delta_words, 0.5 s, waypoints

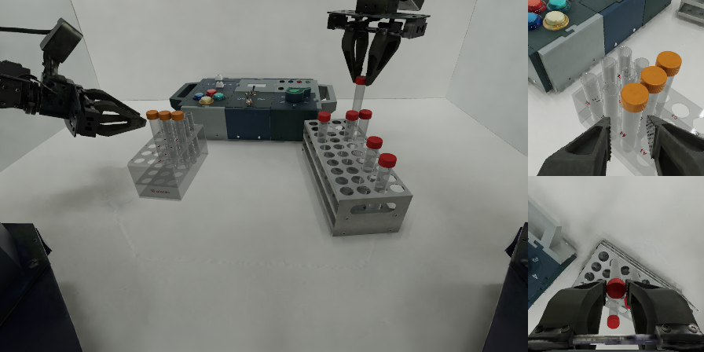R 168 146 479, 0 100 -2, 63 -2 -78, 19. L -227 195 434, 70 48 53, 59 1 -80, 24. Camera 313, -1 60 80, 100 2 0

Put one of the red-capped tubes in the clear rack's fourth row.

R left 36 up 101 near 9 tipaway 2 ccw 2 tipleft 1 close 13 L right 22 up 77 near 25 tipaway 1 cw 1 tipright 1 open 8
